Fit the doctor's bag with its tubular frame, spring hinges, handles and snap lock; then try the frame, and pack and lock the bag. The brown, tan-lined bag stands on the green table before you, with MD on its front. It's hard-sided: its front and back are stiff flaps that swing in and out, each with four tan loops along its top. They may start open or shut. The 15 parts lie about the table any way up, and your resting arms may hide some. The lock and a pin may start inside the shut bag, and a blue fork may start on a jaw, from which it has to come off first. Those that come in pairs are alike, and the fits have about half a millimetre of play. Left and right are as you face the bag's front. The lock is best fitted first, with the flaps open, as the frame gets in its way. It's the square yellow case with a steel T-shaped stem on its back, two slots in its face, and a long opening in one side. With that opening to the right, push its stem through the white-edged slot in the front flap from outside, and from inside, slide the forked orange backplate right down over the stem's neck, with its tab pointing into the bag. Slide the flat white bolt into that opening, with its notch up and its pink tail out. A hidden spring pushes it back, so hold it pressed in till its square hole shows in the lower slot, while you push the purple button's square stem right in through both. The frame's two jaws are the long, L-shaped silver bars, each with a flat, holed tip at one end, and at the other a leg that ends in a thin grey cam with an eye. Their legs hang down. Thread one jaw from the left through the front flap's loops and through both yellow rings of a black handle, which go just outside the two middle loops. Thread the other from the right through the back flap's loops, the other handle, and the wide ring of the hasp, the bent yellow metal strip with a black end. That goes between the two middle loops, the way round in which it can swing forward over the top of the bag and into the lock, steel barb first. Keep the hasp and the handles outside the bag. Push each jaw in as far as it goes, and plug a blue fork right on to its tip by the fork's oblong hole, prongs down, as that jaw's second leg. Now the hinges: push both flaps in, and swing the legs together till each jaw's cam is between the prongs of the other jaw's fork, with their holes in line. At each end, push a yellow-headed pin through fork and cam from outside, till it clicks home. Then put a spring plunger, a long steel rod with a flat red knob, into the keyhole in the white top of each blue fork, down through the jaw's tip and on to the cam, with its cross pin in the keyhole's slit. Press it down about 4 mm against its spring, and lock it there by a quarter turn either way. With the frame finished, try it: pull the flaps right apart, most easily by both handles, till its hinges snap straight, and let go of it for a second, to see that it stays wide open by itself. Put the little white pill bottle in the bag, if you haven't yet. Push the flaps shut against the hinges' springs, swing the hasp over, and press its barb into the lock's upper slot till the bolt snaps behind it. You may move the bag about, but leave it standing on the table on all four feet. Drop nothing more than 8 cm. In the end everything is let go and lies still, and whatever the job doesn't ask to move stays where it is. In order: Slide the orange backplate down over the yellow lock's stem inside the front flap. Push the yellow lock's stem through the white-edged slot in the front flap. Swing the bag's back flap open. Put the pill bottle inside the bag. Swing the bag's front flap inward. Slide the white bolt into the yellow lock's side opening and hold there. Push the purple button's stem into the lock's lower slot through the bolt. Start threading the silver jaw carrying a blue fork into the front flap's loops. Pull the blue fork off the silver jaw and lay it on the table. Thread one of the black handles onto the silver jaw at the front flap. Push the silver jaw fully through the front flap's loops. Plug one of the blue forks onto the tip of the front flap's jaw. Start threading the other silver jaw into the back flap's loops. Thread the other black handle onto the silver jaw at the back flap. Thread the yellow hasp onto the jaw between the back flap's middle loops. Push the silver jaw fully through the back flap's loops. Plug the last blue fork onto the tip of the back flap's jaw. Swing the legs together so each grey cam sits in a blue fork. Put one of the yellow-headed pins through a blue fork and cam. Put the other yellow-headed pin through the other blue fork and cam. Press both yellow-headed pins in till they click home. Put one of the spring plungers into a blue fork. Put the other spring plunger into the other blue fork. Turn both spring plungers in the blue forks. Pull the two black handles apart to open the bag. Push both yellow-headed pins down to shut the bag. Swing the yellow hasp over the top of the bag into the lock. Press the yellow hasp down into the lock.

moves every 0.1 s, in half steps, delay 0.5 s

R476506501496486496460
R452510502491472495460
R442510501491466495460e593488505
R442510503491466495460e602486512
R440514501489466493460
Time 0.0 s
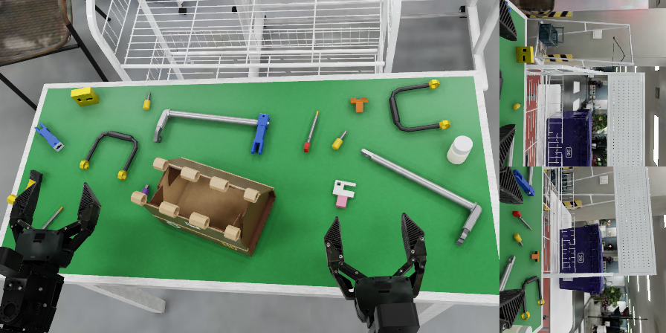C564 R519687311497506600600502502094e510666163 L386686338508502600600500492094e368670189

R438512501491466493460
R440510503491466493464
R440512503491466495477
R440510501491466495491
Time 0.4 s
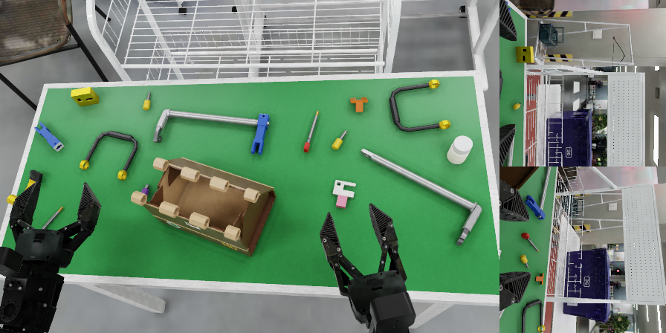C564 R509689311476513596597499524049e520665165 L386686338508502600600500492094e368670189

R442514501489468493500
R466506502494482497500
R468502504496482498500
R462508500494478497500
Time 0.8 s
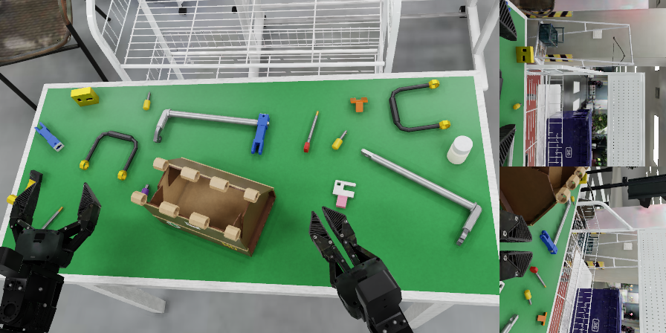C564 R497692311454521586588498547000e532664170 L386686338508502600600500492094e368670189

R466506502495480494500
R478504501498488498500
R482506500498490498500
R480506500496490498500
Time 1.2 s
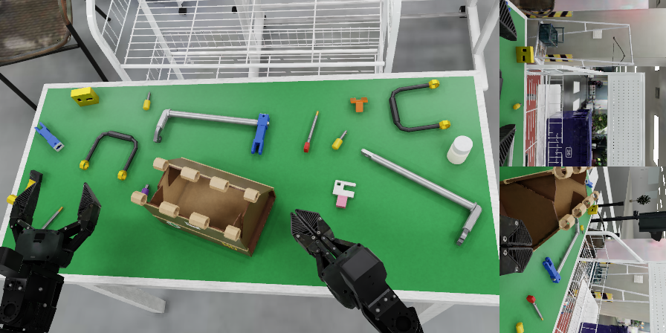C564 R489694311442527577580498561000e539665177 L386686338508502600600500492094e368670189

R482504500496490498500
R484504500498490498500
R484504500498490498500
R484504500498492498500
